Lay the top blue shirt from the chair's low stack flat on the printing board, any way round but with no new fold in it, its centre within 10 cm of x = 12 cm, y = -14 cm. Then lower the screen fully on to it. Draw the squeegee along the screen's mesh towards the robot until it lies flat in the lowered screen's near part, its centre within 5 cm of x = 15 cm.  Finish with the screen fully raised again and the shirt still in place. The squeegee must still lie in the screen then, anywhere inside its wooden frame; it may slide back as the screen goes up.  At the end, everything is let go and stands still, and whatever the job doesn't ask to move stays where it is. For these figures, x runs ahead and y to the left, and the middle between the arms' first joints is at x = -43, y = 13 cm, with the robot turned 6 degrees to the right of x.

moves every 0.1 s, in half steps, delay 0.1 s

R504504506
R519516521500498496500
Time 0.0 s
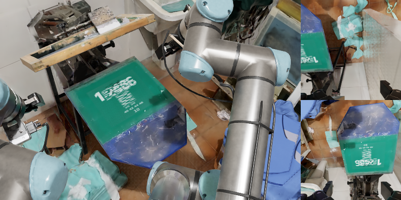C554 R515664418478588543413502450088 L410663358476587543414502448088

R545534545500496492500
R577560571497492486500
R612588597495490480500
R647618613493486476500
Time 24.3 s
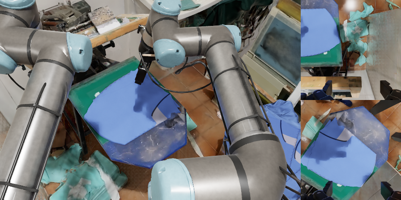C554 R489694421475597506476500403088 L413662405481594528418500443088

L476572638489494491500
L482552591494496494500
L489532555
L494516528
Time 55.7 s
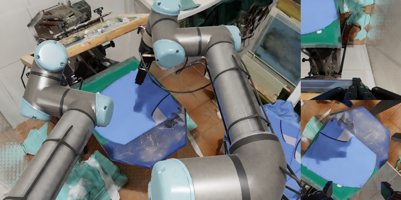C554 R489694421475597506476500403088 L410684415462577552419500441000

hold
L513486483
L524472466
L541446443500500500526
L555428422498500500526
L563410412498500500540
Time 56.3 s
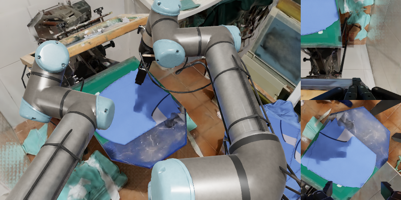C554 R489694421475597506476500403088 L412681412462576552419500441000

L568396406500500500540
L561400412500500500540
L555410420500500500540
L538436442500500500540
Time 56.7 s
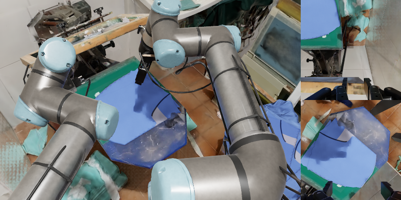C554 R489694421475597506476500403088 L420669402462577552419500441037

L524458462500500500540
L513476479500500500540
L505488490500500500530
L504494494500500500518
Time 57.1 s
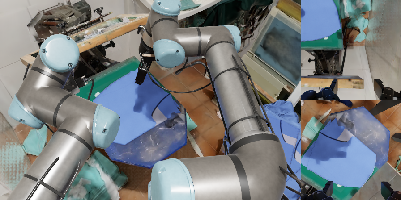C554 R489694421475597506476500403088 L424663396462577551419500441074

L502498496500500500510
L500498498502500500505
hold
hold
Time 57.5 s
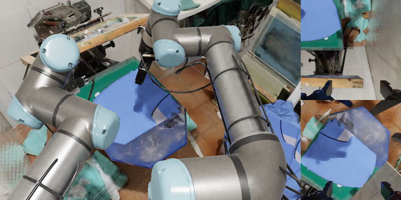C554 R489694421475597506476500403088 L424662396462577552419500441088

hold
hold
hold
hold
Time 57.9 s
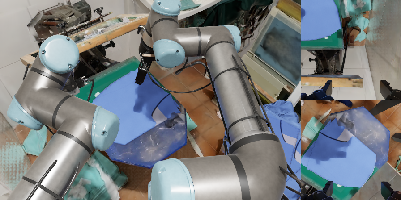C554 R489694421475597506476500403088 L424662396462576552419500441088

hold
hold
hold
hold
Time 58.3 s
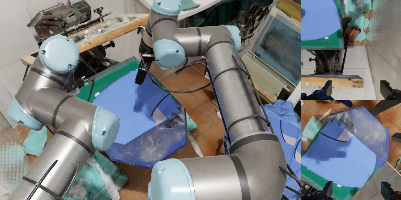C554 R489694421475597506476500403088 L424662396462576552419500441088

hold
hold
hold
hold
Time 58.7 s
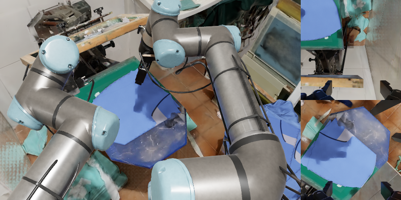C554 R489694421475597506476500403088 L424663396462576552419500441088

hold
hold
hold
hold
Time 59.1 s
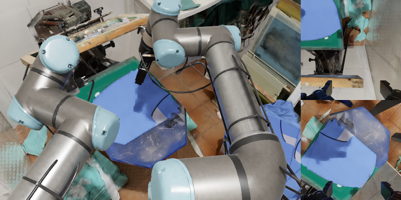C554 R489694421475597506476500403088 L424663396462576552419500441088

done
